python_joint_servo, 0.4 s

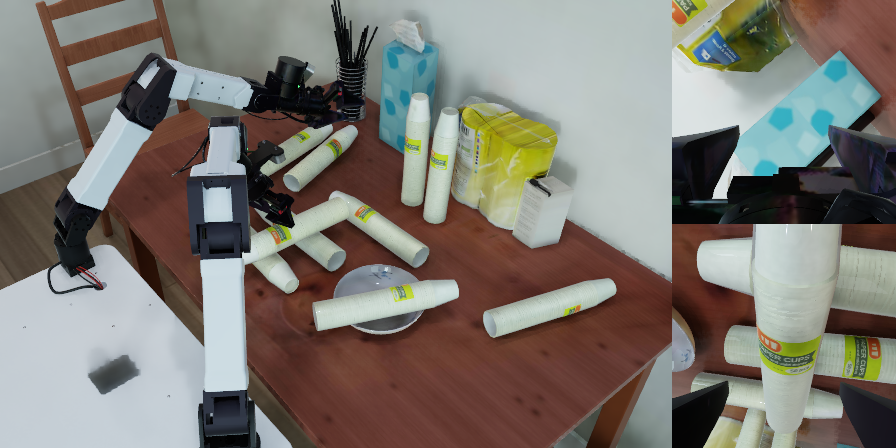R joints 54 134 125 -73 30 51, 336 50 125, 46 -17 -87, 1 98 -19, 80. L joints -5 133 105 9 16 -47, 661 214 175, 89 -33 -33, -4 66 -75, 79. Camera -237 -854 988, 48 60 -64, 78 -62 0
right.servo_j([0.943, 2.340, 2.178, -1.280, 0.516, 0.894])
right.gripper.move(0.080)
left.servo_j([-0.096, 2.322, 1.835, 0.150, 0.280, -0.822])
left.gripper.move(0.079)

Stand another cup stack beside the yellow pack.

right.servo_j([0.917, 2.341, 2.070, -1.155, 0.514, 0.874])
left.gripper.move(0.080)
